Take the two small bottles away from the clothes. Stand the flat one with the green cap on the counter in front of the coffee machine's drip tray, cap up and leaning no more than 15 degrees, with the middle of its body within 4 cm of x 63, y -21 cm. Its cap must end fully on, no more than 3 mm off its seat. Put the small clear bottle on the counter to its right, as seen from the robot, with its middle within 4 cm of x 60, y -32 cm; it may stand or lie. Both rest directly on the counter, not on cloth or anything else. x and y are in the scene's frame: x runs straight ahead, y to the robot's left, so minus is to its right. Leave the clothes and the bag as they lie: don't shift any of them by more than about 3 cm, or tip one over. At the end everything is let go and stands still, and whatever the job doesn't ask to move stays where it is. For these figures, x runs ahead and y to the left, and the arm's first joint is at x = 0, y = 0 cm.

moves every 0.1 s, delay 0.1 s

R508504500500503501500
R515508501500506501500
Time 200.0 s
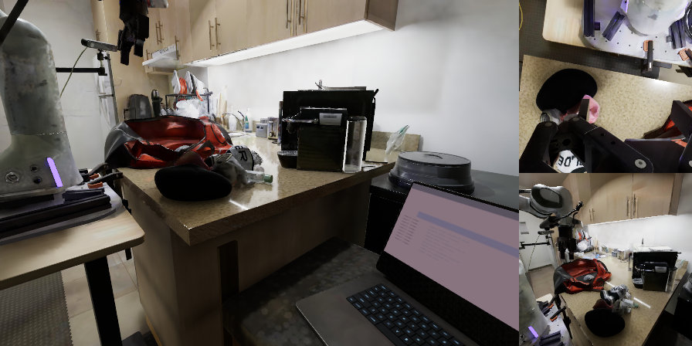C515 R409474443494596473425514564087e325403382

R532517501501512503500
R547525502501518504500
R561532502500523506492
R570534502499526507492
R575535504499528508489
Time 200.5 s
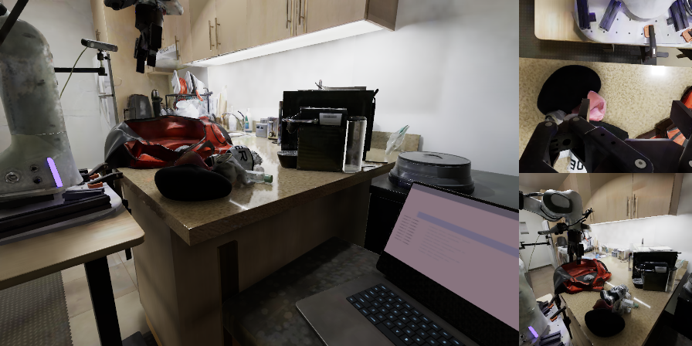C515 R423483443487597479437508578079e335397391

R577535506499528508500
R576535508499529508493
R575534510500529508500
R575534510500529508492
R576533509501528508500
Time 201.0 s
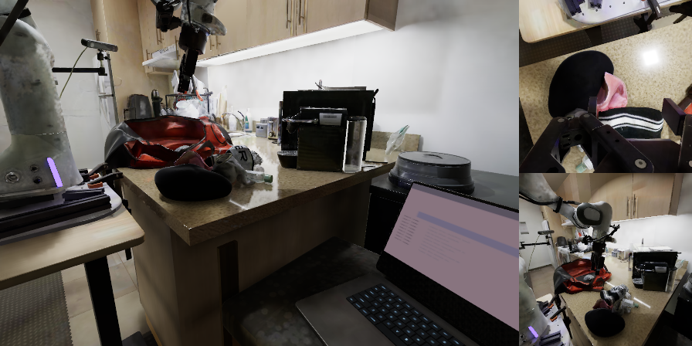C515 R449497442473595487466504594072e363390409

R576534509501528507492
R577535508501528507500
R576538508500528507493
R576539508500527507500
R574541508500527507493
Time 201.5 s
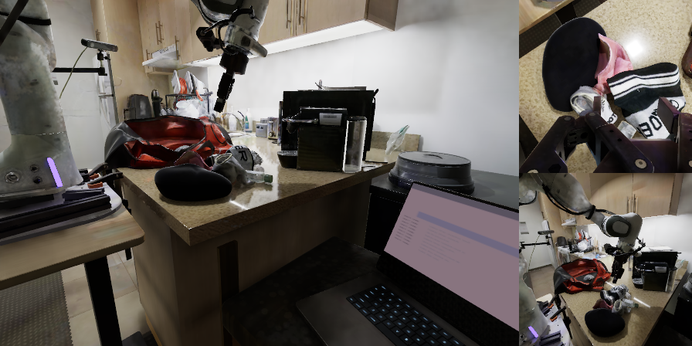C515 R471509443464593499496500600062e389395421

R572542508500526507500
R570544507501525507493
R569545507501524507500
R563543507501522507494
R559540507501521507500
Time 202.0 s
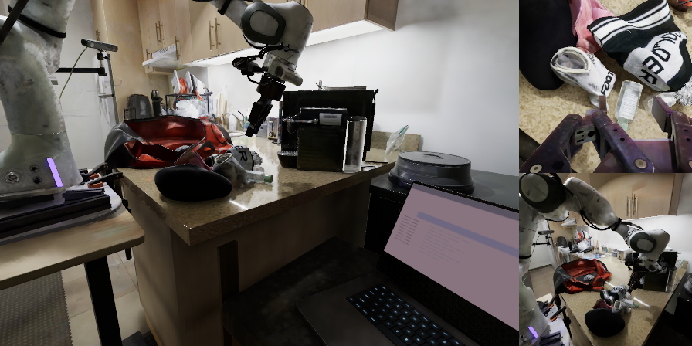C515 R497528444459590513529499596053e416414428

R551533507501518506500
R544527507501515505500
R534518507501512504500
R527511508501509503500
R518503508501507502500
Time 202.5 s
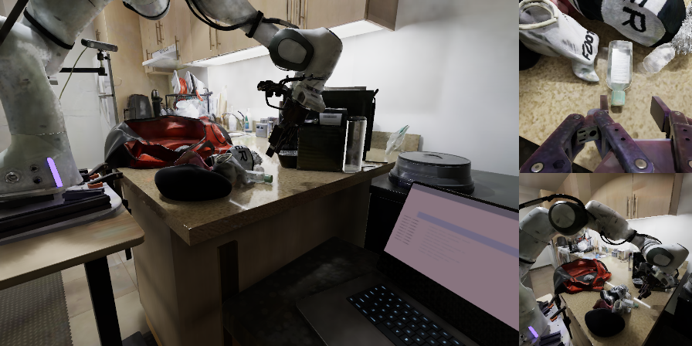C515 R511541444457588520544501590051e429430428

R511498507502505501500
R507495506502504501500
R504494505502503501500
R504494505502503502500
R503495505502503502500
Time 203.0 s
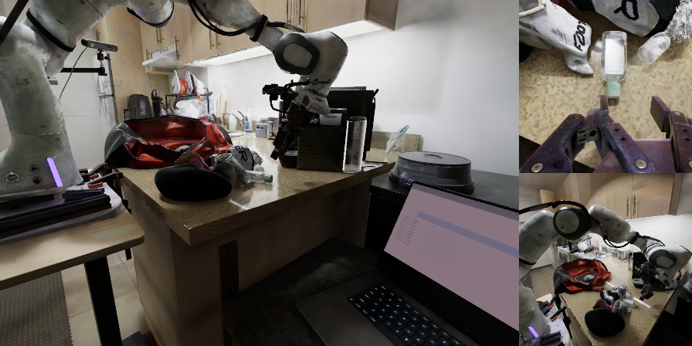C515 R513541444458588522546500589051e431434427

R503496504
R503499502
R501501501
hold
hold
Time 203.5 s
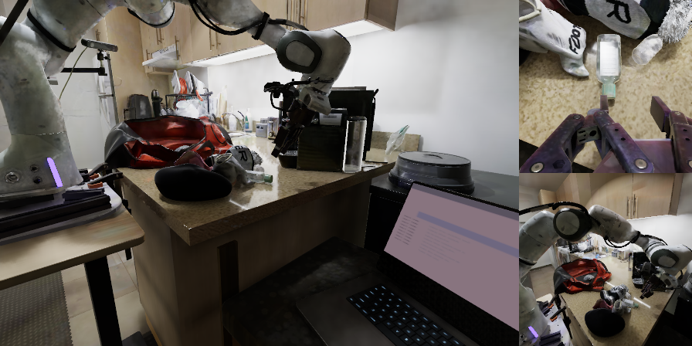C515 R514540445457587524548500588051e432435426

hold
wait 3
R496505498500500501500
R492510497501500503500
R486519494502500505500
R481527492504499507500
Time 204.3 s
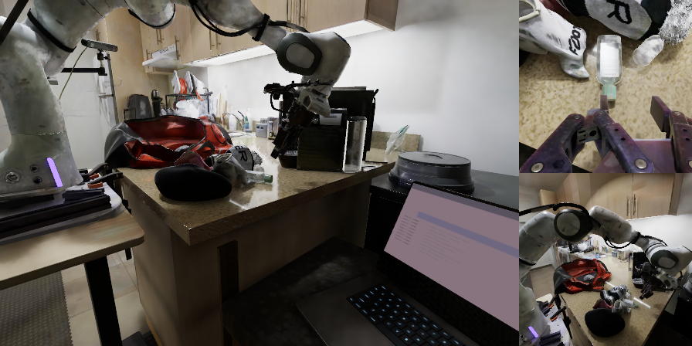C515 R513542445455586524548501588051e433436426

R482530492504499506500
R484529493504498505500
R488526496503498503500
R492523499503498501500
R495522501503498500500
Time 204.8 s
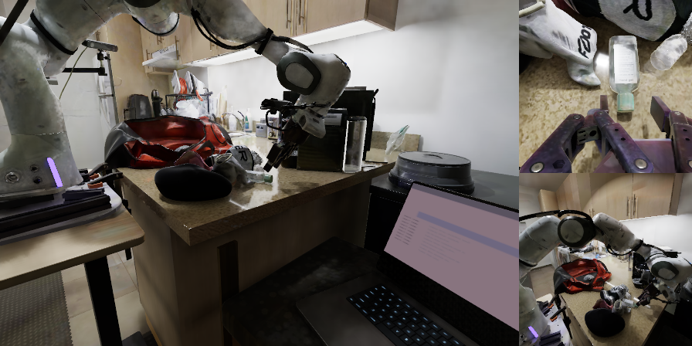C515 R507552443449582527549502587051e435441425

R497522501502498499500
R499521500502498498500
R500519500502498498500
R501513499502498497500
R502508499502498497500
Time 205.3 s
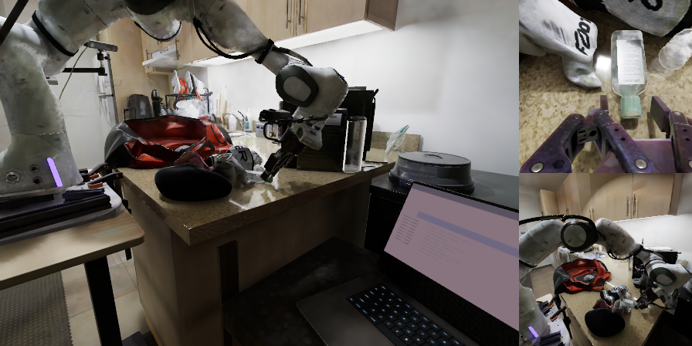C515 R505559444448581527549503587051e436444425

R503504499502498497500
R502502499502498498500
R502502499502498498500
R502502499502498498500
R502502499501498498500
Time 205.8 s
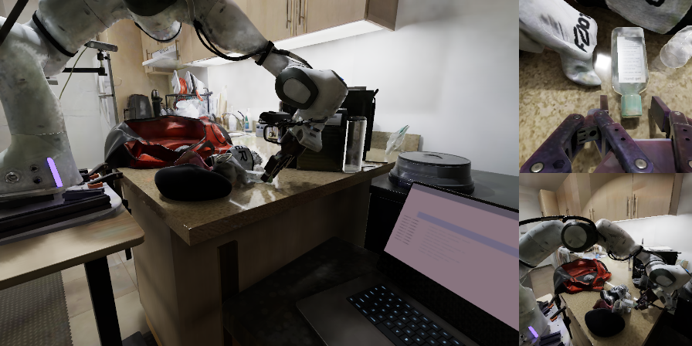C515 R506559444449581527549502587051e436444425

R500502499
hold
R498501500
R498501499
R498501499
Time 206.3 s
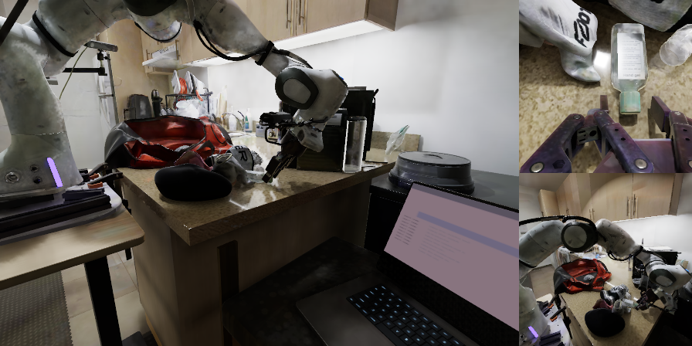C515 R507560444449582527548500588051e436444425

R498501499
R498501499
hold
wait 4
R500499500500500500460
R500499500500500500460
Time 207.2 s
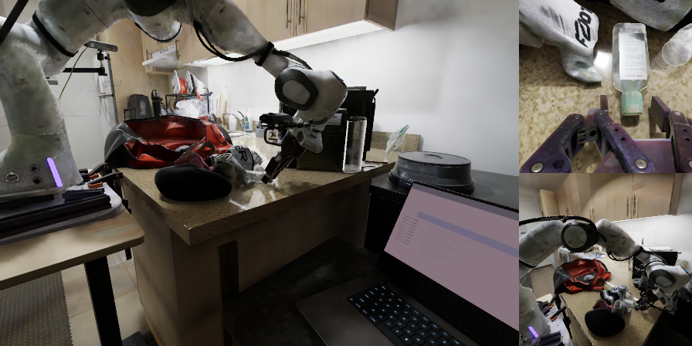C515 R506560443449582527548500588049e436445425

R500499500500500500460
R500499500500500500468
R500499500500500500475
R500499500500500500475
R500499500500500500475
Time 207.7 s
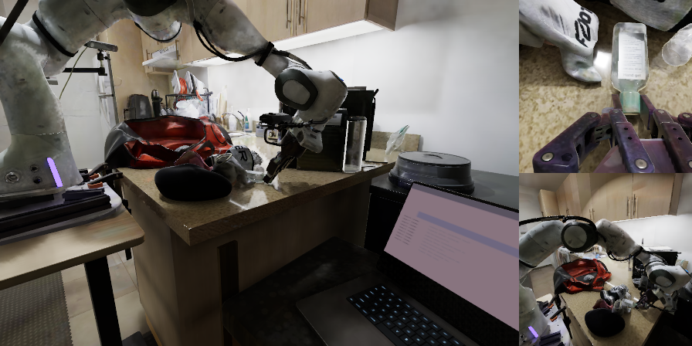C515 R506560443449582527548500588025e436444425

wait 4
R502492500
R505485500
R508476501499499498490
R510468501498498496490
R510461500496496492490
R508457499493494489490
R504461497492493489490
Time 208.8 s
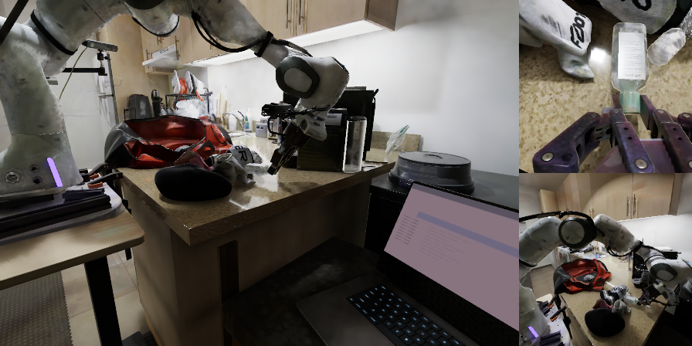C515 R511551445455586526546497589025e433439426

R500464497492493489490
R497474495493495492490
R496481493494496494490
R495490492496497497490
R496496491497498498490
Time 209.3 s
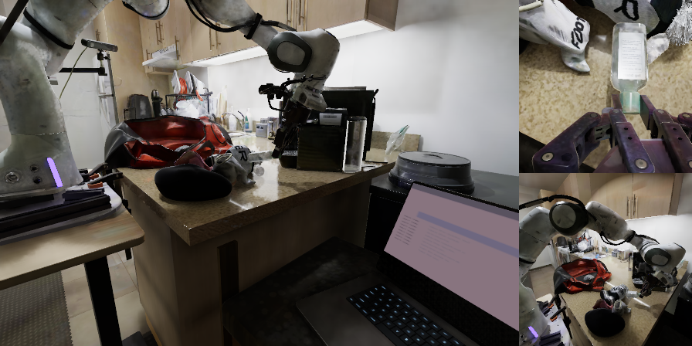C515 R513540446464591518541498591025e428429429

R496499491497499499490
R497500492497499499490
R497499493497499500490
R498497494497499500490
R498497496
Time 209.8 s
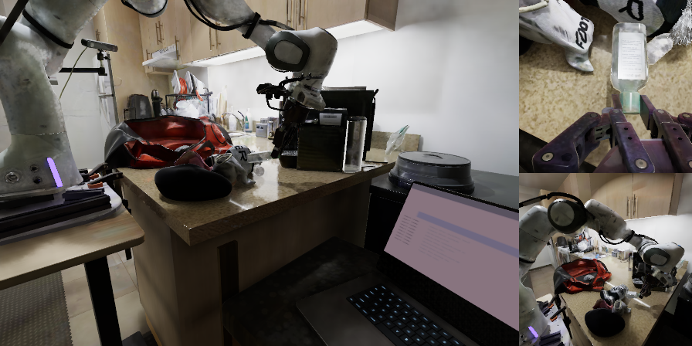C515 R512541444464592517540499591025e427428429

R498497498
R498498499
hold
hold
hold
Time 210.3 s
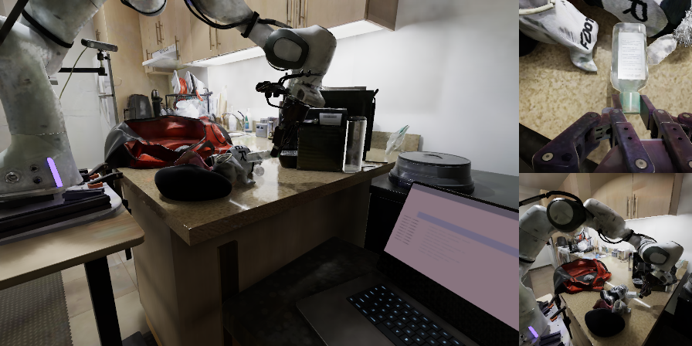C515 R512540444464592515540500592025e426426429

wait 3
R502499501501498498490
R503497502503495495490
R506494504506489490490
R506491506508484486490
R505487509511480483490
R504484511512478481490
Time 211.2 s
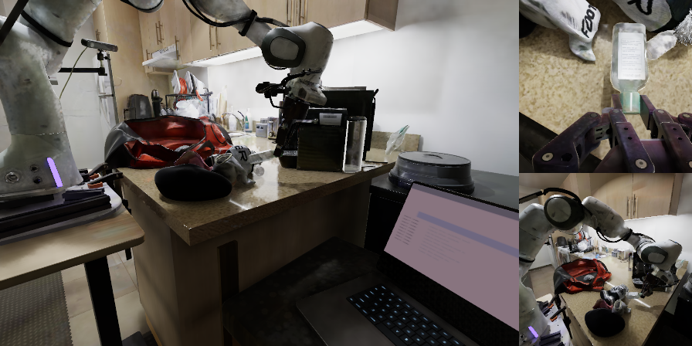C515 R515539444473595516527491596025e424423429

R504482511513476480490
R504482511514476479490
R505482512516476479490
R505482512517477479490
R505483512517477479490
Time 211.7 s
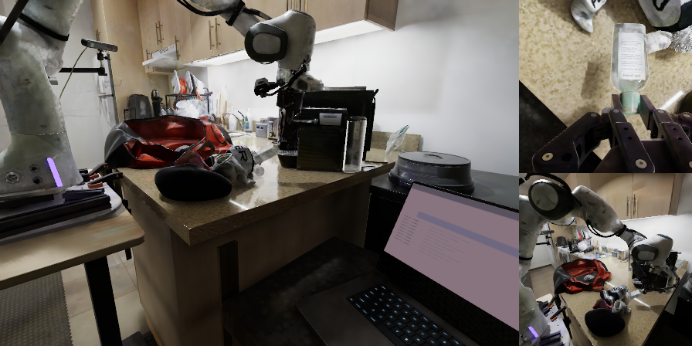C515 R518533448492597523490476597025e417414426

R506483512516477479490
R506484514516477479490
R506484515515478479490
R505485517515478478490
R504486518515478478490
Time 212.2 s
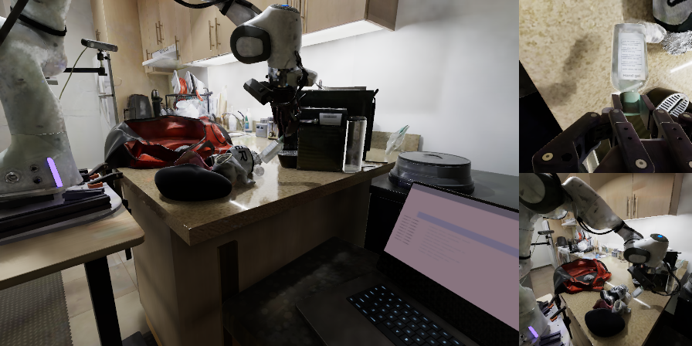C515 R520529453507592539454468583025e413409421

R502487520515478478490
R501488521515478478490
R499491525515478478490
R497493528515478478490
R496495531514479478490
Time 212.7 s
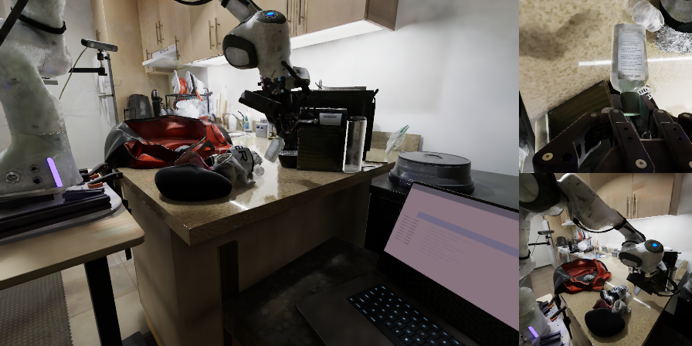C515 R518526462515580558422473557025e412408416

R495497533514479478490
R496499534514480478490
R498500534515480479490
R500503531515482482490
R503505528514484484490
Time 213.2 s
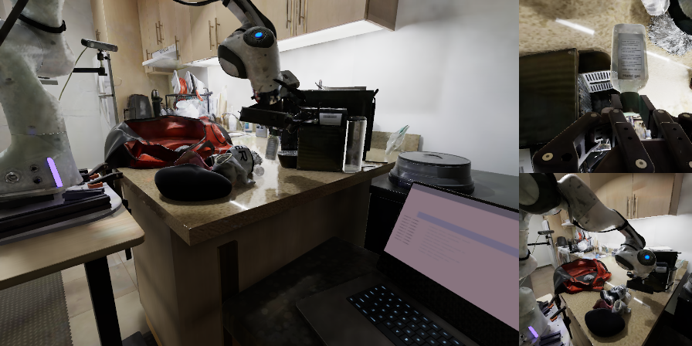C515 R512526475515568572404491528025e414409414

R507511522513488487490
R511516519512492489490
R516520513510496493490
R519522509508500496490
R521518506507502497490
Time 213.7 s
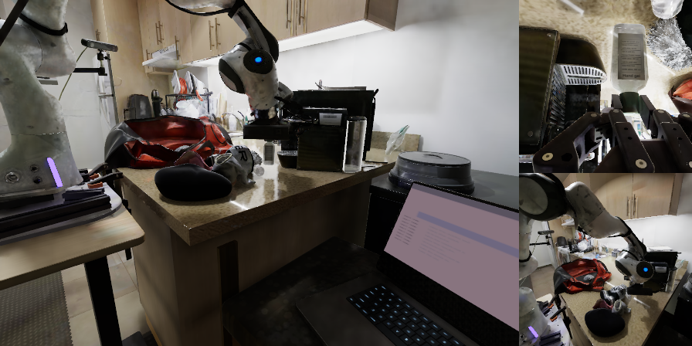C515 R509534480510562578401500513025e418413412

R521513505507503497490
R522509504506503497490
R522507504506504498490
R521503503506504498490
R521501503505504498490
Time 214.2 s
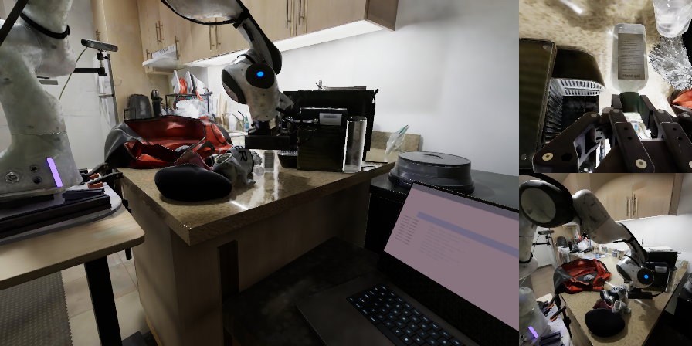C515 R509539480510561579401500512025e421417411

R520500503505504498490
R519500503505504498490
R519500503505504498490
R519500503505504498490
R517501502504503498490
R513501501503502499490
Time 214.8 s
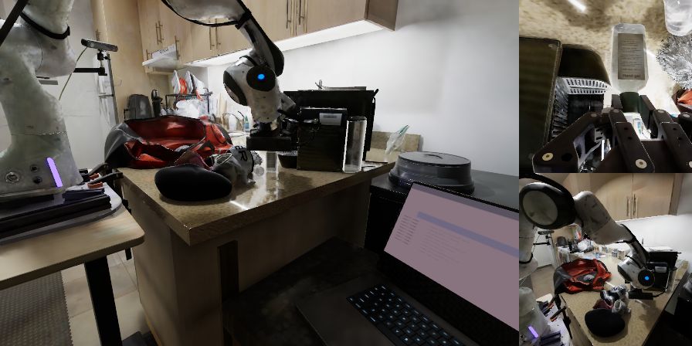C515 R512539481512558580401501515025e423418411

R507500501
R502500501
hold
R497500500
R497500500
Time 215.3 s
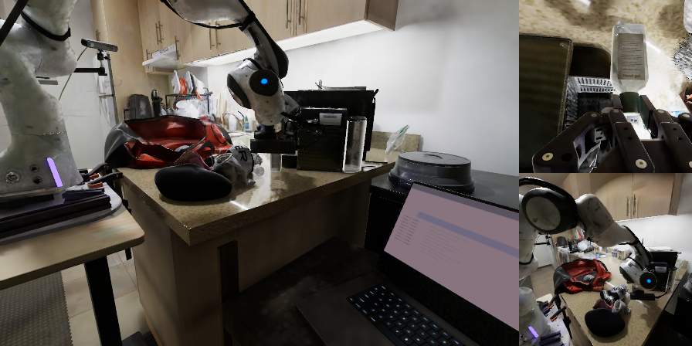C515 R515539481514557581401501516025e424420410

R497500500
R497500500
R497500500
R497500500
R497500500
R497500500
R497500500500500500529
R497500500500500500529
R497500500500500500529
R498500500500500500520
R499498499500500500507
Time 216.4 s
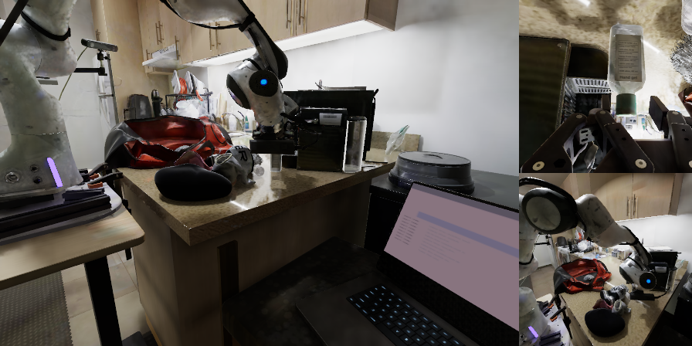C515 R514540481513557581401501515054e424420410

R500498499
R501498499
R501498499
R500498499
R500498499
R500498499
R500498499
R499494493
R498491487
R495485476499499500500
R492480468498498500500
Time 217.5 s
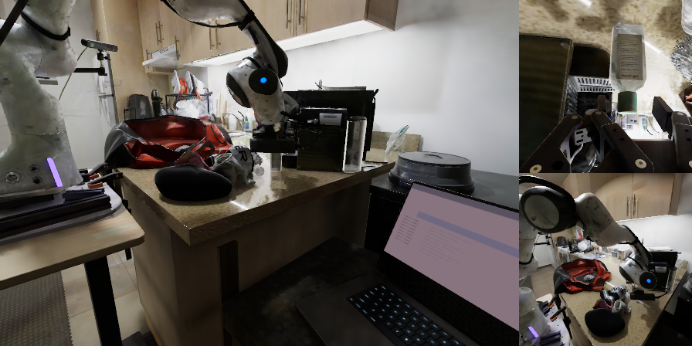C515 R515538479514557581401502516054e423419410

R487485464493491500500
R481493462488484500500
R479504467483479500500
R479512472481478501500
R481517477480477501500
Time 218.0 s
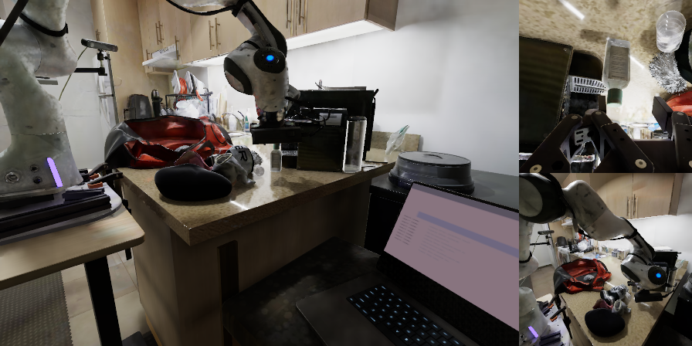C515 R510535466503567574400507498054e419414409

R484519481479477501500
R489517483480479501500
R493516483482481500500
R495514485485484501500
R497513485486487501500
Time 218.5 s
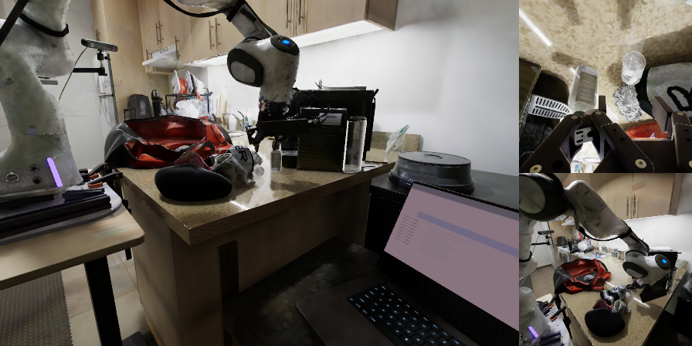C515 R503540460486581557405505470054e419414412

R499511487489490501500
R500510489491493501500
R501508492493495502500
R502507494494497502500
R503506495495498502500
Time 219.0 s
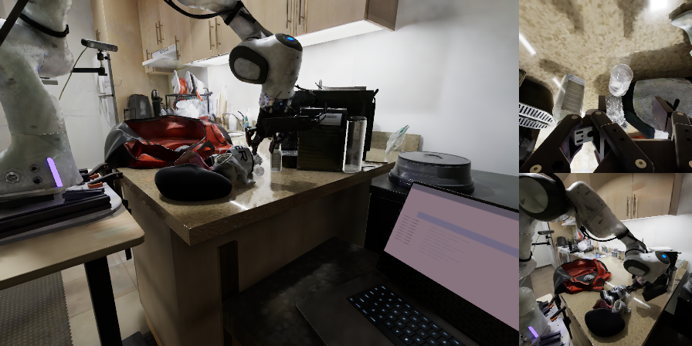C515 R502541457482585549408503462054e419414414

R504506496496499502500
R504506496496499502500
R504506496496499502500
R504506497497499502500
R504506499
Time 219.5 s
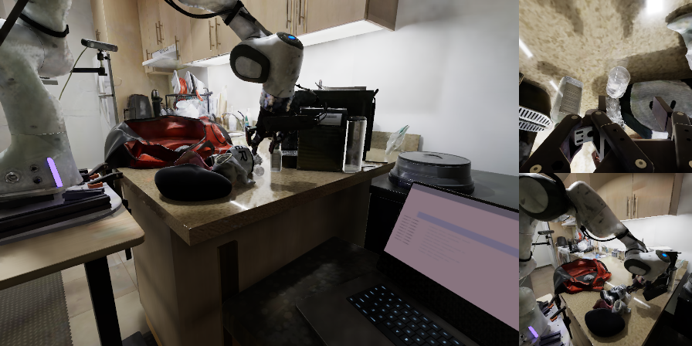C515 R502541456481586547408501461054e419414414

R503507500
R502506501
R501504500
R501500500
R500498500
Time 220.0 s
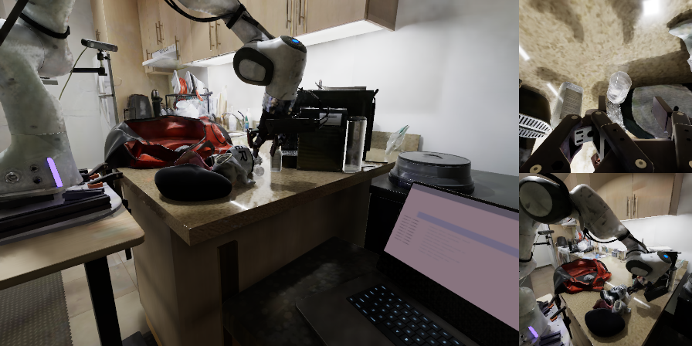C515 R503543456480586546408500460054e420416415

R500497500
R499497500
R498498500
R498498500
R498498500
R498498500
R498498500
R498498500
R497506504
R496514509
R495522513
R495531517
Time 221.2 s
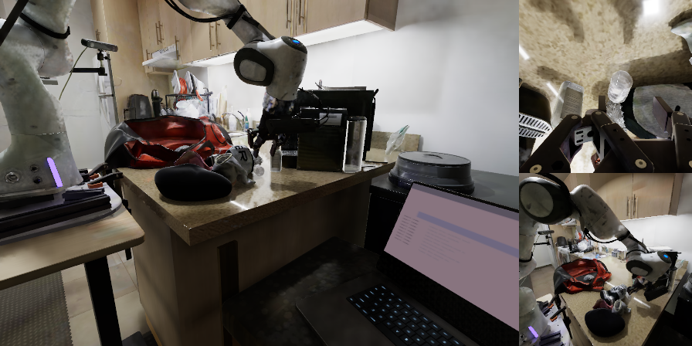C515 R502544458479586546409499460054e421417415

R496535517
R496535517
R497533516
R497531515
R499526513
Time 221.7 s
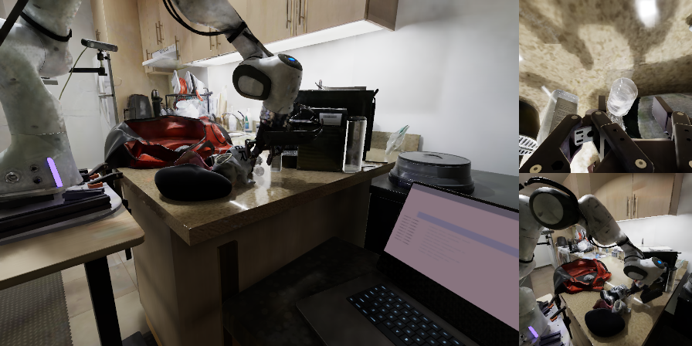C515 R500554463478587544409498459054e424421417

R499523513
R501517510
R502511508502502499500
R504508506502502499500
R504506505502502499500
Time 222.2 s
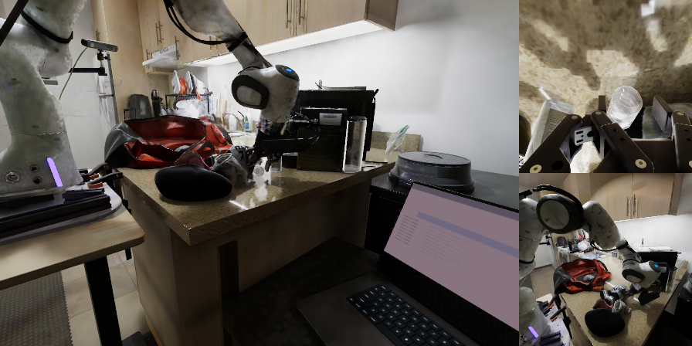C515 R498559465478587544409498458054e426423418

R505506505502502499500
R505506505502502499500
R504505505502502499500
R504504505
R503503503
R503501502
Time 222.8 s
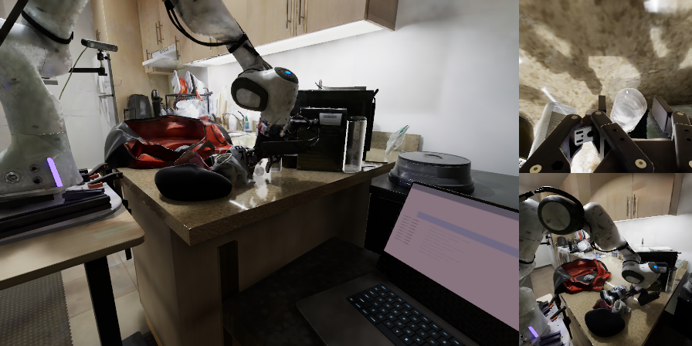C515 R499560466479587545408499460054e426424418

R502500500
hold
hold
hold
hold
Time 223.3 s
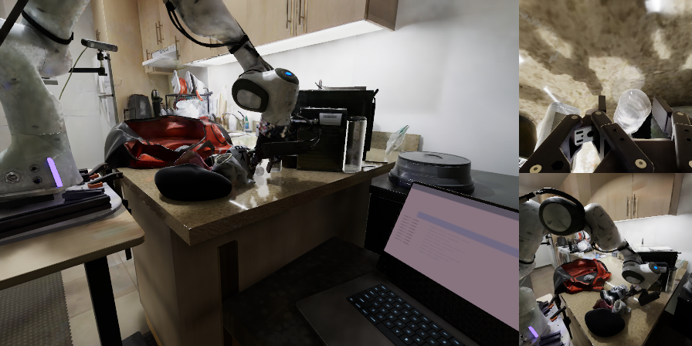C515 R500560466480587546408500460054e427424418

hold
hold
hold
hold
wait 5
R498499500500500500460
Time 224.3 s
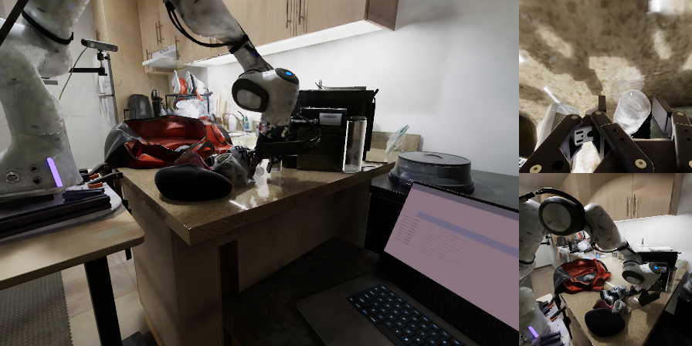C515 R500560466480587546408500460054e427424418

R498499500500500500460
R498499500500500500460
R498499500500500500464
R498499500500500500468
R498499500500500500468
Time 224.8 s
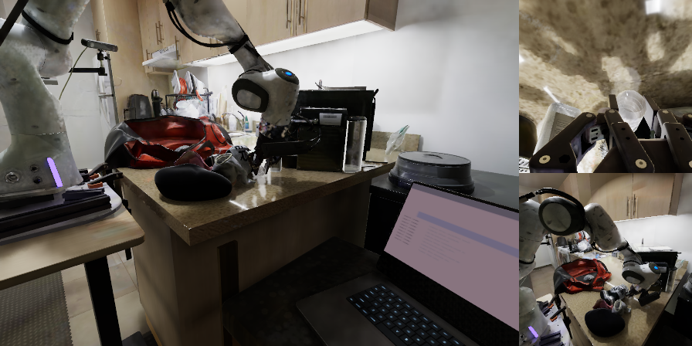C515 R500560466480587546408500460032e427424418

R498499500500500500468
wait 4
R502496494
R505492488
R509484481
R512477476
R514471475
R515468475
